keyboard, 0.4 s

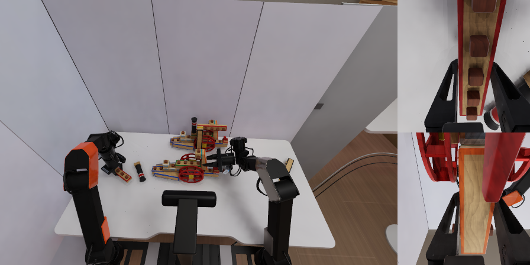R 54 679 459, -97 24 2, -2 -1 -100, 31. L -392 773 451, -3 100 2, 51 0 86, 31. Camera 808, 3 72 70, 100 -4 0

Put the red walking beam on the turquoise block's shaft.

R> x31 L> d52 r47 s7 i12 e5 j8 x31
